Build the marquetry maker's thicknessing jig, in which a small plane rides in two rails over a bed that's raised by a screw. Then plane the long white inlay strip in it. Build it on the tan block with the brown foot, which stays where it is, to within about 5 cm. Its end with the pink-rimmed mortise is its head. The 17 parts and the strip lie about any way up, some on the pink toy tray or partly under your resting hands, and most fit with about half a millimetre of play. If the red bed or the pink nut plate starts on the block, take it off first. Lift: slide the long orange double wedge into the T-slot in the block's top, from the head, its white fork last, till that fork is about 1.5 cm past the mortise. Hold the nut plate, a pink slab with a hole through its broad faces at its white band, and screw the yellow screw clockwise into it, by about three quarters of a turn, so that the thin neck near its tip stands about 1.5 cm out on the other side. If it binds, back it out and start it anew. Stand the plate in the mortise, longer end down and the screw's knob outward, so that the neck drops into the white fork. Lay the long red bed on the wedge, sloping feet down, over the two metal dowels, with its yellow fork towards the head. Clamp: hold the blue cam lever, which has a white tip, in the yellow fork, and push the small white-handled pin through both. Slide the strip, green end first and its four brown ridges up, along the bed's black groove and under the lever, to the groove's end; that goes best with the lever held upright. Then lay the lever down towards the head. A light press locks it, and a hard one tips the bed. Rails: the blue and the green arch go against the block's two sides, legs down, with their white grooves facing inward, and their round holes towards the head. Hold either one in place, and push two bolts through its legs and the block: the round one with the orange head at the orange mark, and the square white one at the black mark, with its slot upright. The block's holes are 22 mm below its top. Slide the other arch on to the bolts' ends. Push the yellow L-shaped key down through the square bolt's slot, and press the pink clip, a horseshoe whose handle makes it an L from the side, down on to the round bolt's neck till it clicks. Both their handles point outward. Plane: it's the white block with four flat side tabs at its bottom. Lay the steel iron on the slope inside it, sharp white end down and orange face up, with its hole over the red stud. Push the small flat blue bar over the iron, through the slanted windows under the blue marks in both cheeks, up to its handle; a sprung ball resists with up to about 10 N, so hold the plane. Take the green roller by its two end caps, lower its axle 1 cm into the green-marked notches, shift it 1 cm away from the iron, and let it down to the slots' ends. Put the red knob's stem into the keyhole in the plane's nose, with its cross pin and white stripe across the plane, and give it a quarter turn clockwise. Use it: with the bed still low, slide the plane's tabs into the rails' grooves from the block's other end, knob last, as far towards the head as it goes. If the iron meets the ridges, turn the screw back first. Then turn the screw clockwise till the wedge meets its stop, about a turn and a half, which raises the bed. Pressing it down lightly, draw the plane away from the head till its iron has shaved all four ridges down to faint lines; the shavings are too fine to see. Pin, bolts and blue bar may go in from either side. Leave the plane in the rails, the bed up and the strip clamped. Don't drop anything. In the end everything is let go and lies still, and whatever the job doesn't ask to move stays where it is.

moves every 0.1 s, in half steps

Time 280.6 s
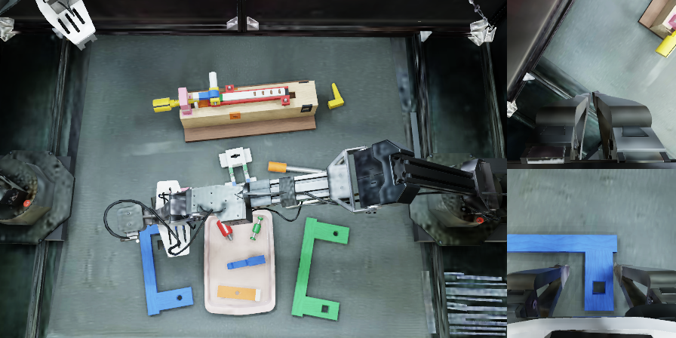C575 R447742281452587491519500402053 L416692367504600509439496579001

R477500545499510506500
R478502547499510506500
R477504545499510506500
R480506544497512505500
R481498542497510505500
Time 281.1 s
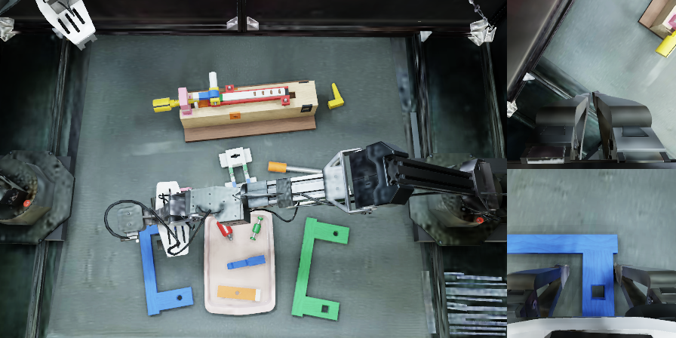C575 R446745281452587491518500402053 L416692367504600509439496579001

R481492542499510506500
R483490543500510504500
R483488543500510504500
R483488543500510504500
R484488542499510506500
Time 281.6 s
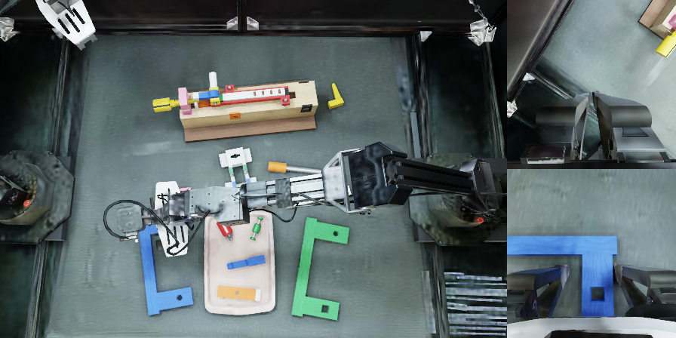C575 R445745282451587491518500402053 L416692367504600509439496579001

R485490543498510503500
R485488543498510503500
R485488543498510503500
R485490543499510506500
R485488543499510506500
R485488543500510504500
